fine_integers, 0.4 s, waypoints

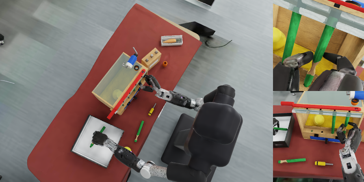R 465 -160 142, 100 7 -1, 7 -94 34, 17, tips 19 16 141, 20 61 144, 4 36 87, -12 31 84, -31 30 83. L 564 266 26, 41 -8 -91, 88 -20 42, 14, tips 14 25 139, 12 63 144, 15 37 84, 30 31 80, 47 27 75. Camera 324 192 1409, 10 -21 -97, -91 -42 0
46491,-16017,14187,20576,4355,20659,1725,1905,1604,14098,2002,6058,14430,425,3598,8744,-1215,3086,8427,-3072,3024,8252,56416,26572,2575,21681,17397,3929,1407,1373,2456,13918,1234,6283,14405,1455,3701,8401,2966,3074,7992,4661,2686,7492

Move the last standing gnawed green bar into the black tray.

46452,-16081,15252,20509,4354,20654,0,1905,1596,14099,2002,6060,14431,425,3598,8744,-1215,3086,8427,-3072,3024,8252,56416,26588,2592,21683,17414,3936,0,1374,2425,13924,1231,6246,14393,1455,3701,8401,2966,3074,7992,4661,2686,7492
